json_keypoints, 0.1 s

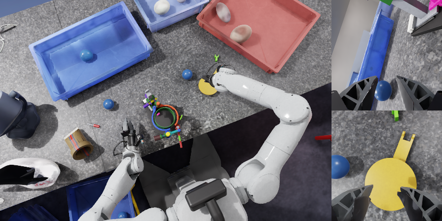R 499 -350 111, 34 -12 -93, -63 -77 -13, 42. L 492 170 84, 94 -25 -23, -30 -27 -92, 27. Camera 191 77 1257, 22 -10 -97, -41 -91 0
{"right": {"points": [458.5, -335.2, 222.7, 518.5, -326.0, 114.6, 479.4, -373.6, 106.7]}, "left": {"points": [379.2, 199.8, 111.4, 485.1, 163.3, 62.5, 498.9, 175.9, 105.2]}}

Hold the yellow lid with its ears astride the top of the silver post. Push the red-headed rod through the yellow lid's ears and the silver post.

{"right": {"points": [474.3, -339.4, 218.1, 530.4, -339.0, 107.6, 486.7, -382.4, 102.5]}, "left": {"points": [382.7, 197.1, 110.6, 489.5, 166.2, 60.1, 503.5, 182.2, 100.9]}}
